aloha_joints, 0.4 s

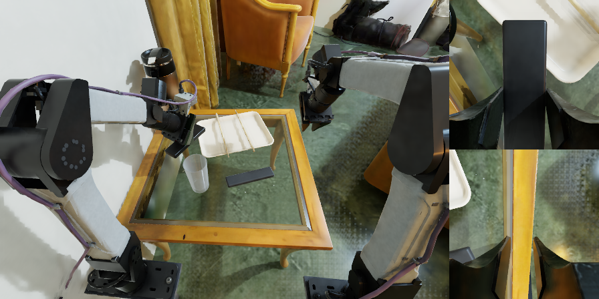R joints 7 109 89 -41 1 2, 444 -197 123, 49 4 -87, 7 -100 0, 28. L joints 0 98 60 -11 19 22, 415 209 83, 61 -32 -72, -47 -88 -1, 48. Camera -88 -2 567, 68 11 -73, 10 -99 -5
[0.005, 1.716, 1.040, -0.199, 0.333, 0.378, 0.55, 0.122, 1.906, 1.560, -0.708, 0.026, 0.043, 0.32]

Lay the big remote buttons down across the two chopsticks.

[-0.137, 2.174, 1.747, -0.585, 0.564, 0.713, 0.34, 0.121, 1.856, 1.559, -0.762, 0.021, 0.026, 0.32]
